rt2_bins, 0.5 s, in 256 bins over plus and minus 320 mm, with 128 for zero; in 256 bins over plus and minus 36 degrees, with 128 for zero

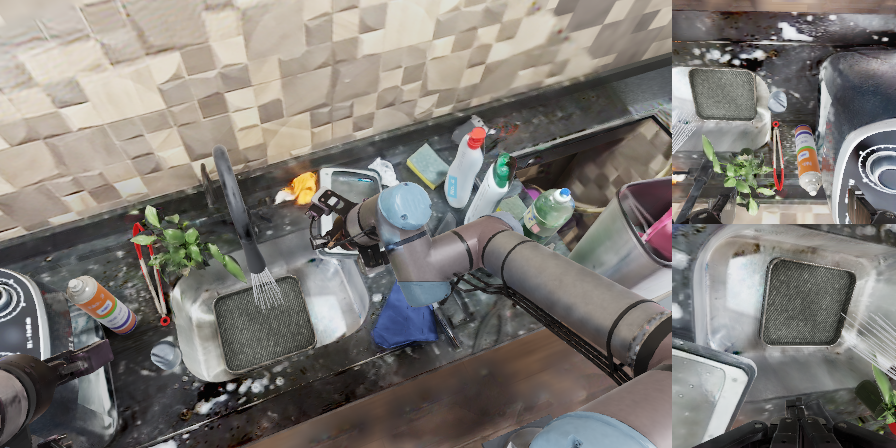R 544 -46 178, 38 35 -85, -13 93 33, 0. L 373 370 421, 48 0 -88, -1 100 0, 87. Camera 116 80 1025, 47 -17 -86, -34 -94 0

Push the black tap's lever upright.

0 160 145 114 138 130 132 254 128 128 128 128 128 128 0
